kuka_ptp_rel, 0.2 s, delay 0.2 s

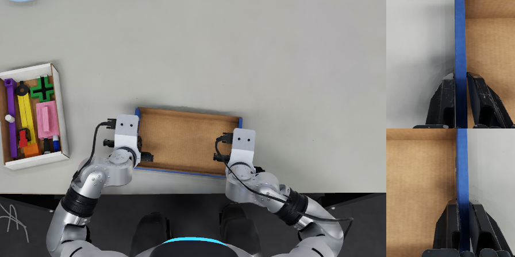R joints -27 -35 44 -26 101 31 -85, 275 -93 22, 59 -5 -81, -8 -100 0, 9. L joints -19 40 -13 -18 -95 64 63, 302 152 19, 59 -3 -81, -6 -100 -1, 12. Camera 60 6 938, 28 1 -96, 3 -100 0

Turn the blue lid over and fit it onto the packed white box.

R: PTP_REL {A1 0.04, A2 0.05, A3 -0.08, A4 0.00, A5 -0.02, A6 0.12, A7 -0.02}
R: GRIP(0.0)
L: PTP_REL {A1 -0.06, A2 -0.05, A3 -0.08, A4 -0.01, A5 -0.01, A6 -0.03, A7 0.16}
L: GRIP(25.6)
